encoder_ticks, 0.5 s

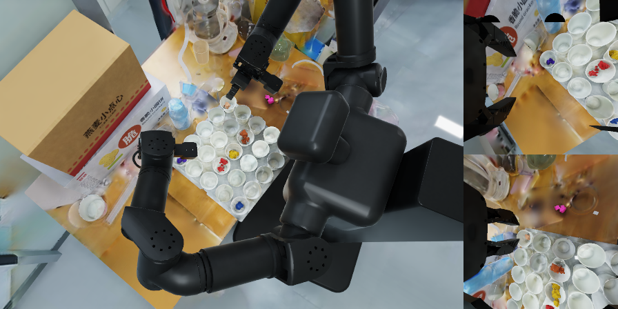R joints 30 -151 -3 -137 13 2 27, 361 -242 122, 28 -2 -96, 8 100 0, 40. L joints -125 32 -136 -110 4 12 -61, 475 166 154, 27 16 -95, -50 86 0, 108. Camera 135 281 1184, 11 -26 -96, -91 -41 0
2390,335,2018,492,2195,2068,2350,40,631,2416,505,795,2099,2189,1351,108

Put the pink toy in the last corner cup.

2304,503,2298,420,2143,2057,2364,41,631,2416,505,795,2099,2189,1351,108
